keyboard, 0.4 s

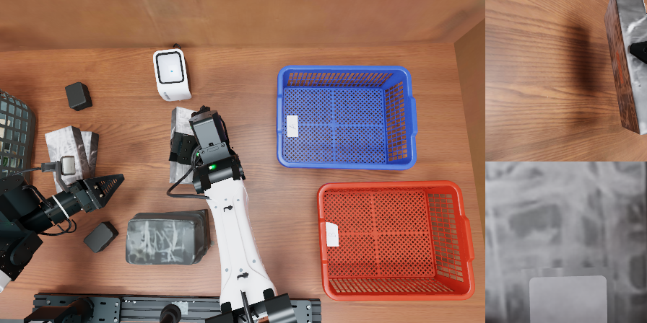R -166 611 123, -59 74 32, 77 63 -5, 77. L -340 582 35, 62 57 54, 69 -72 -3, 96. Camera 699, -4 99 13, 100 4 0

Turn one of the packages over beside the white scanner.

R> d18 f24 w4 i2 q5 l25 x41 L> a43 f13 s84 k4 e18 j28
